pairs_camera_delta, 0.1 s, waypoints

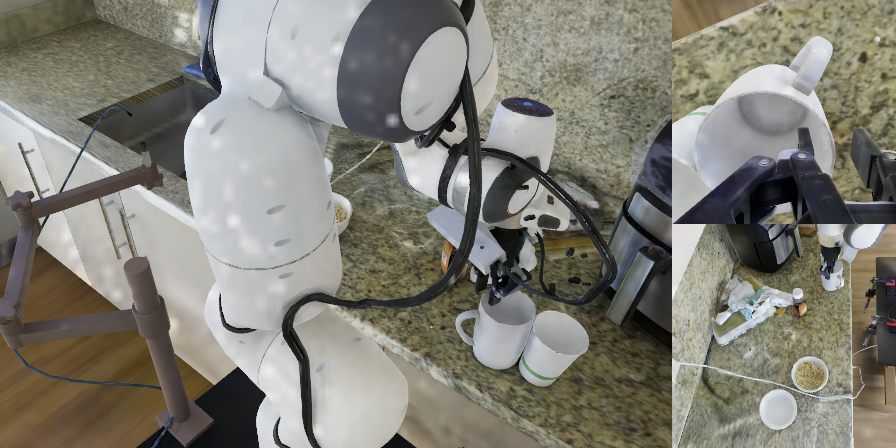R 256 114 965, 1 78 63, -47 -55 69, 31. Camera 816, 0 -78 -63

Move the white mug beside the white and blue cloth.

position x=+4 y=+10 z=+8 rotation rx=-0.3 ry=-1.8 rz=-0.3 grip=-1
